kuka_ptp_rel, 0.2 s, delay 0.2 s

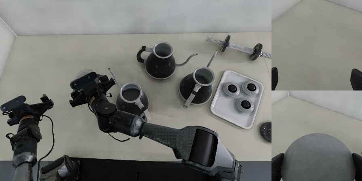R joints 71 118 -102 -57 38 72, 297 207 250, 71 49 -51, 56 -83 -2, 88. L joints 30 55 -19 -6 3 5, 238 441 180, 71 42 -57, 51 -86 0, 98. Camera 4 -2 869, 40 4 -92, 3 -100 -3

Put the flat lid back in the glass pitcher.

R: PTP_REL {A1 -0.05, A2 -0.02, A3 -0.02, A4 0.03, A5 -0.02, A6 -0.05}
R: GRIP(73.8)
L: GRIP(98.8)
